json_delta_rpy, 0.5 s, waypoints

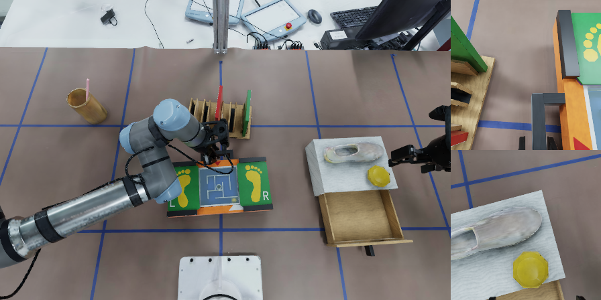R 361 -528 217, 0 0 -100, -22 -98 0, 87. L 467 12 54, 2 -34 -94, -100 -5 0, 28. Camera 191 -3 820, 35 -2 -94, -2 -100 2

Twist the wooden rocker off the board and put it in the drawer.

{"right": {"position": {"x": 0.0, "y": -0.3, "z": 0.3}, "rotation": {"roll": 0.0, "pitch": 0.4, "yaw": -0.3}, "grip": 1.00}, "left": {"position": {"x": -2.0, "y": -2.9, "z": -6.0}, "rotation": {"roll": 0.5, "pitch": -0.1, "yaw": 0.2}, "grip": 0.33}}
